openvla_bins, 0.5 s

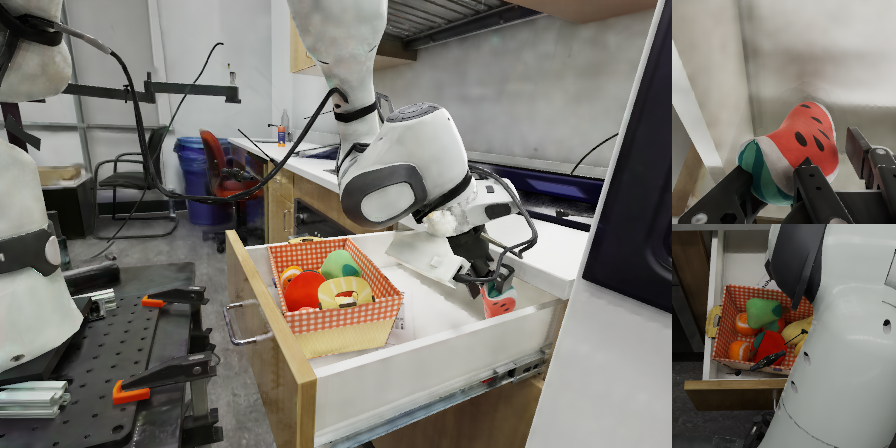R 255 123 566, 46 77 44, -47 -21 86, 35. Camera 387, 5 -95 -29

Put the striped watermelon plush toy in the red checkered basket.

128 128 128 129 127 127 0
